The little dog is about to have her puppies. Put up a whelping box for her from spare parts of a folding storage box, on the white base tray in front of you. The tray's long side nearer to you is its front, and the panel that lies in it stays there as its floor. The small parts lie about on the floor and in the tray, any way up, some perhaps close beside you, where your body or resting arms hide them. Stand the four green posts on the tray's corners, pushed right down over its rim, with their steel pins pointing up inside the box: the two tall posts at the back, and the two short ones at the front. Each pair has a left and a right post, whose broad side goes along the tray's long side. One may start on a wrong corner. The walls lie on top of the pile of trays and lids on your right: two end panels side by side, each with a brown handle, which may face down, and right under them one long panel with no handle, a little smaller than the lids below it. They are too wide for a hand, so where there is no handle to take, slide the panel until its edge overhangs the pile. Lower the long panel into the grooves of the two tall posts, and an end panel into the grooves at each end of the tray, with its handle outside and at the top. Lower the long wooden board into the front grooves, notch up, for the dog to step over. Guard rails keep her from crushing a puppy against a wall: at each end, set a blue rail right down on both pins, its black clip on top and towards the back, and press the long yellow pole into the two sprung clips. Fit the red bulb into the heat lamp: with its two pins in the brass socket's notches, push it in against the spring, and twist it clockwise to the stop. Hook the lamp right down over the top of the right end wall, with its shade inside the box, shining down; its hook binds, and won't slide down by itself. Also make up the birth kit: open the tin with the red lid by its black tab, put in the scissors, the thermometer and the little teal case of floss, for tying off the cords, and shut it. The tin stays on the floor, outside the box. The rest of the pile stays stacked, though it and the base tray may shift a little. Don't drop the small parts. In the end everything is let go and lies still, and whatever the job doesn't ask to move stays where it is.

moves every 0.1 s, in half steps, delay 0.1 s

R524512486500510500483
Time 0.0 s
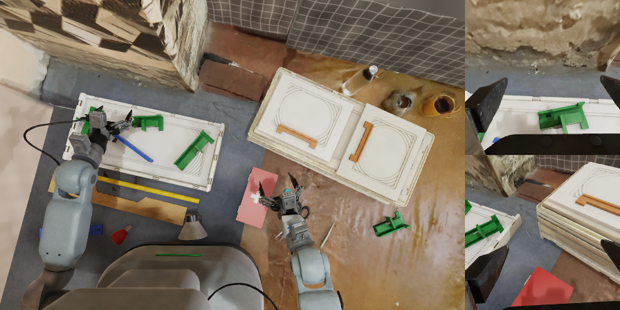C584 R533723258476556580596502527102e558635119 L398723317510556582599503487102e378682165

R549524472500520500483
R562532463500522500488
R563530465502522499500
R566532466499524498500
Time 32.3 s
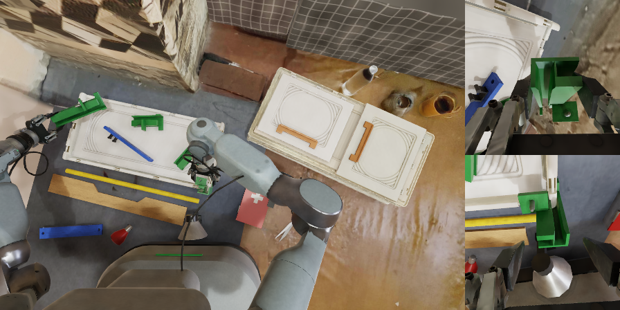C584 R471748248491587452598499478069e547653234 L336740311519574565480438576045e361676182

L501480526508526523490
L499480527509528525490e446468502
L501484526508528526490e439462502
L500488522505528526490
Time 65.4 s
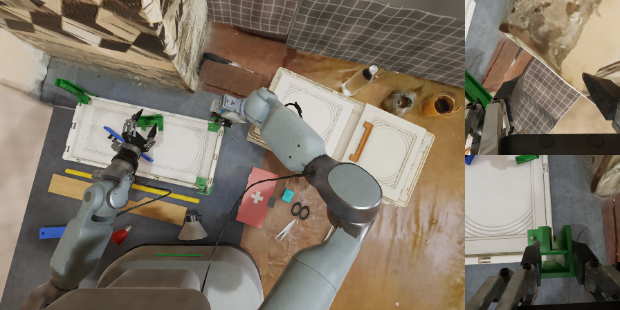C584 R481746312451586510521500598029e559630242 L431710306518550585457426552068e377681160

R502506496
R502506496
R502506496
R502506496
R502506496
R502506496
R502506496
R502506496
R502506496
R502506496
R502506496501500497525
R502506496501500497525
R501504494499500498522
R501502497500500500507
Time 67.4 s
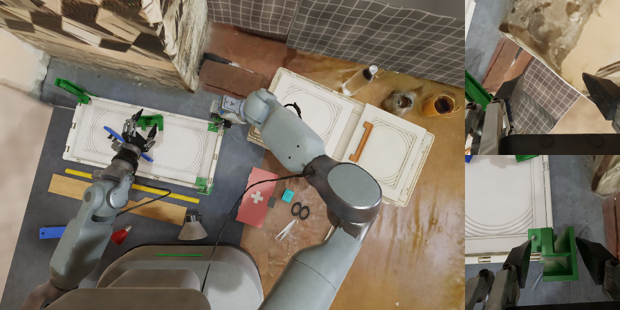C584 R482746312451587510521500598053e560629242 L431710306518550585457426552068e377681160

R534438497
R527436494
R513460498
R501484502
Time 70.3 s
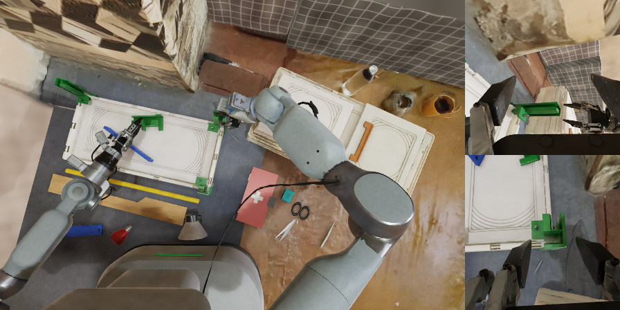C584 R488735310451587510521500598053e567622238 L420721304551528581539408507085e344664168

L462534508509522528500
L464534507509524528500
L465528509509524528500
L466530511506524527500
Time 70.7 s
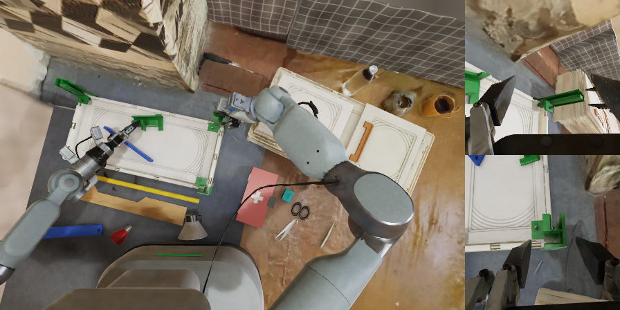C584 R488735310451587510521500598053e567622238 L414727305560533573556418491085e339660175

L472528509508526526500
L475526512508526526500
L478528510505526526500
L481524511505528526500
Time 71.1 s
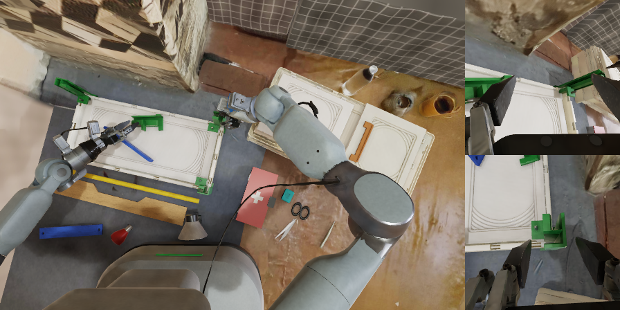C584 R488735310451587510521500598053e567622238 L410733306566541563567430475085e336657183

L482524509505528526500
L483526511504526524500
L488528511502526525500
L489530509502528525500
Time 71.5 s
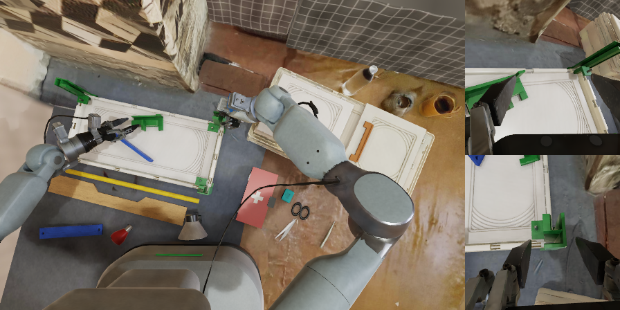C584 R488735310451587510521500598053e567622238 L407739307569552550572445458085e335654193

L492528510502528525500
L487532509501526526500
L487530509501526526500
L485530510501526526500
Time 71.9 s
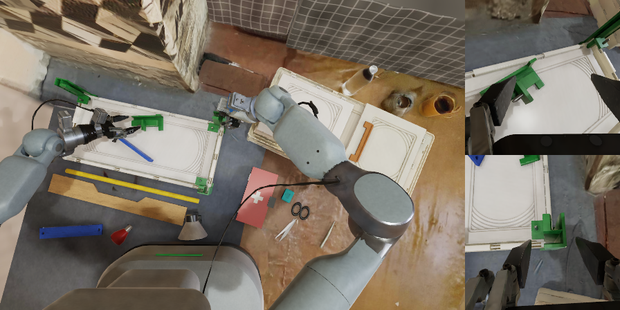C584 R488735310451587510521500598053e567622238 L405745308567565536571459442085e337652203

L483530511501526526500
L479528512502526528500
L477526513502524528500
L477524513502524528500
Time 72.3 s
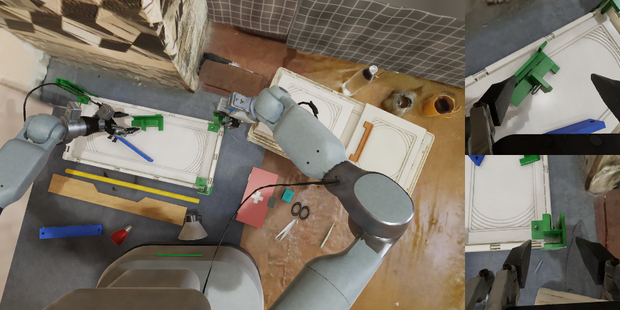C584 R488735310451587510521500598053e567622238 L402752309559577524565473429085e340650213

L479524512501526526500
L477520513501526526500
L474518515500526529500
L476516514500526529500
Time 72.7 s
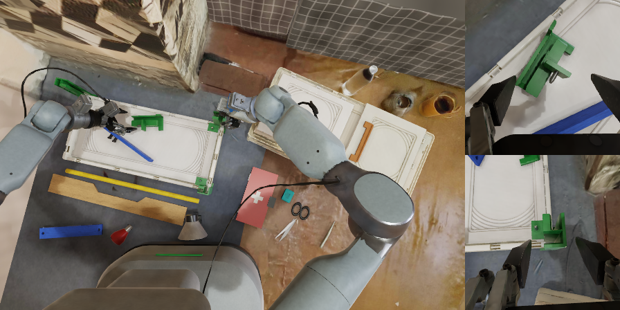C584 R488735310451587510521500598053e567622238 L397757311546588514554486417085e344647223

L482512512499524524500
L486506507500514514500
L487506506500514514500
L484510506500520522500
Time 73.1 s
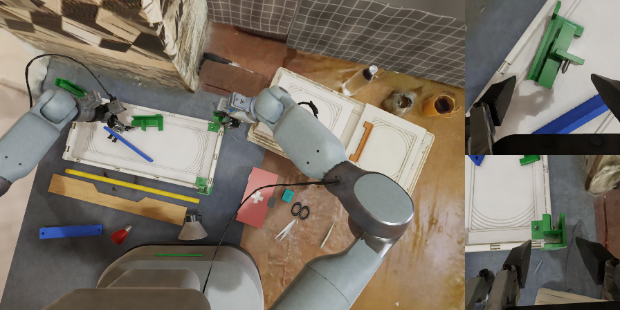C584 R488735310451587510521500598053e567622238 L394759313533594508542493410085e348644230

L496504508501518516500
L494504506499520517500
L485508503498524523500
L499504506498528526500
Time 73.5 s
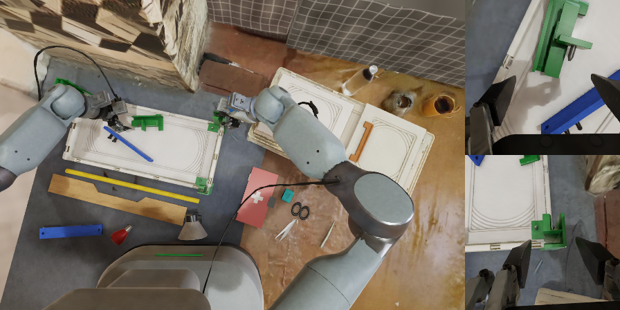C584 R488735310451587510521500598053e567622238 L392761314520598504529498404085e352642235

L498504504498528526500
L499502503497528524500
L498502501497528524500
L499500503500516514500
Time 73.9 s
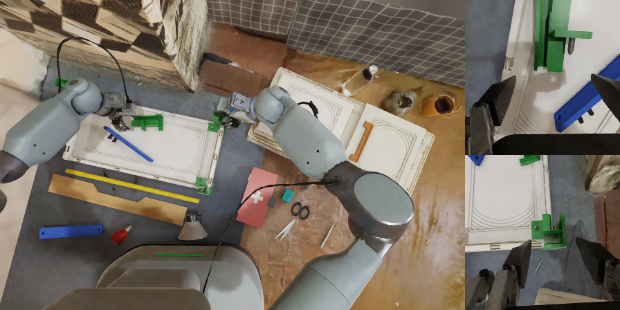C584 R488735310451587510521500598053e567622238 L392762314503600500509500400085e359640242

L499498503501506504500
L493498500
hold
hold
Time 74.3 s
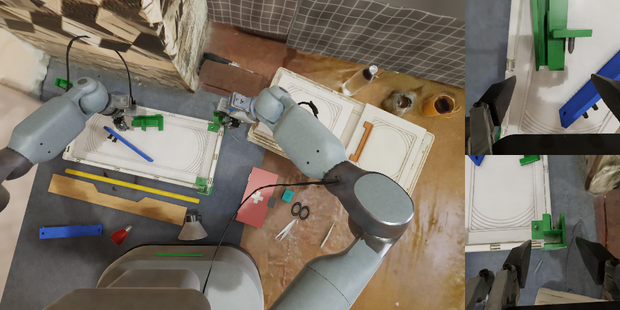C584 R488735310451587510521500598053e567622238 L392762315499600500503500400085e361640244

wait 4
L501530502499500498500
L504552502
L501552497499498498500
L496542498
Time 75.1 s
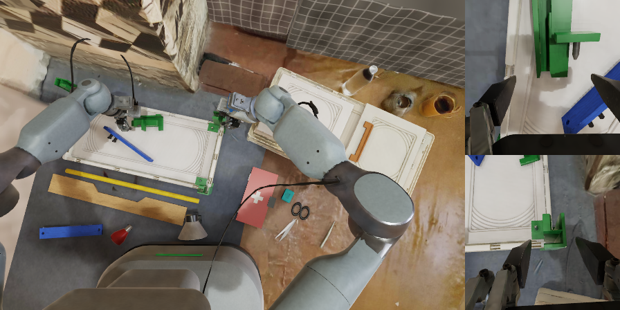C584 R488735310451587510521500598053e567622238 L393768315500600500502500400085e365642245

L496536501
L500532500
L499526498499498498500
L497516499
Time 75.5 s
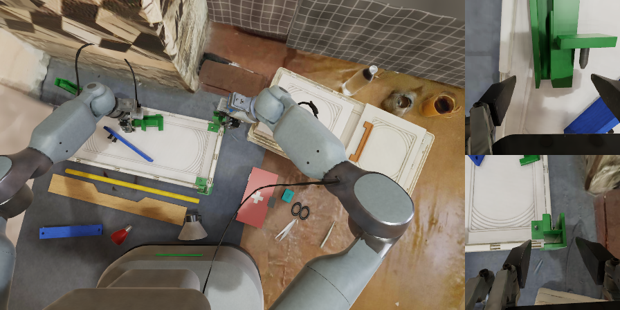C584 R488735310451587510521500598053e567622238 L393774315500600500503500400085e370646245

L497514499
L501514502
L501516497
L499518498
